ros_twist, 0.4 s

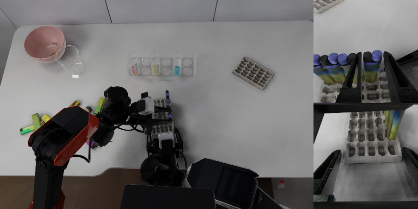R 277 10 14, 92 14 -36, 14 -99 -1, 77. L 314 -9 71, 9 -97 -22, -99 -8 -6, 25. Camera 8 -15 868, 40 5 -92, 3 -100 -4

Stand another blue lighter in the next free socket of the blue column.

right_twist: {linear: {x: 0.002, y: 0.003, z: 0.005}, angular: {x: 0.04, y: -0.02, z: -0.01}}
right_gripper: {position: 0.066}
left_twist: {linear: {x: -0.003, y: 0.032, z: 0.016}, angular: {x: 0.00, y: 0.01, z: 0.00}}
left_gripper: {position: 0.025}
